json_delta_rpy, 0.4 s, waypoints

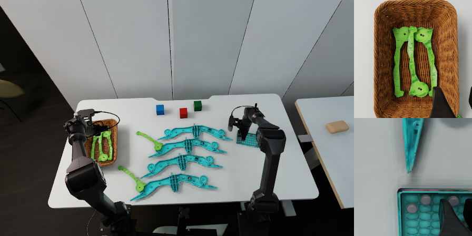R 431 -354 23, 0 -1 -100, 96 -29 1, 20. L 373 437 233, 37 3 -93, 9 -100 0, 31. Camera -147 49 1095, 56 -2 -83, -6 -100 -2

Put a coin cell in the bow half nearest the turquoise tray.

{"right": {"position": {"x": -2.2, "y": -0.8, "z": -4.7}, "rotation": {"roll": -0.5, "pitch": 0.0, "yaw": 0.4}, "grip": 0.19}, "left": {"position": {"x": 0.1, "y": -0.2, "z": 0.1}, "rotation": {"roll": 0.1, "pitch": 0.0, "yaw": -0.1}, "grip": 0.32}}
